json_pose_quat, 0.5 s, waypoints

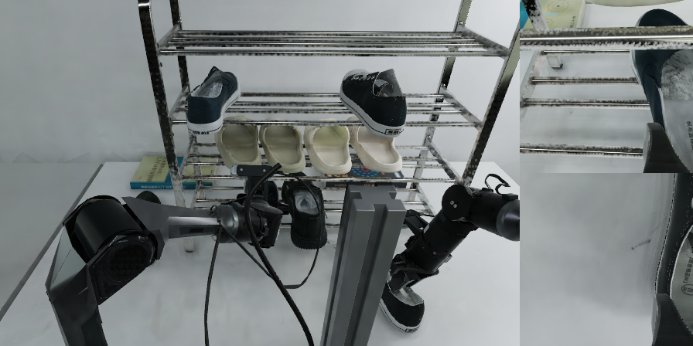R 224 -212 106, 8 23 -97, 38 -91 -19, 24. L 390 91 176, 88 11 -47, 7 -99 -10, 27. Camera -242 69 678, 83 0 -56, 1 -100 0
{"right": {"position": [0.224, -0.212, 0.106], "rotation": [0.107, -0.975, -0.186, -0.061], "gripper": 0.024}, "left": {"position": [0.390, 0.091, 0.176], "rotation": [0.061, -0.858, -0.007, -0.511], "gripper": 0.027}}

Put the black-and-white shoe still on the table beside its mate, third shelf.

{"right": {"position": [0.229, -0.205, 0.062], "rotation": [0.107, -0.975, -0.184, -0.063], "gripper": 0.025}, "left": {"position": [0.448, 0.092, 0.144], "rotation": [0.066, -0.855, -0.021, -0.514]}}
